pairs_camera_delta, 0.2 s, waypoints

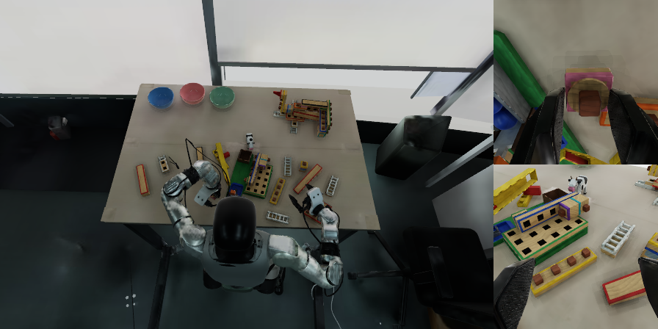R 210 110 1093, -53 -56 64, 84 -46 29, 80. L -143 130 1175, -2 48 88, -81 -52 27, 31. Camera 1139, 2 -48 -88

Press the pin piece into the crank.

R: position x=+0 y=+0 z=+0 rotation rx=+0.0 ry=-0.1 rz=+0.0 grip=+2 | L: position x=+0 y=-2 z=+0 rotation rx=+0.0 ry=-1.7 rz=-3.0 grip=-31
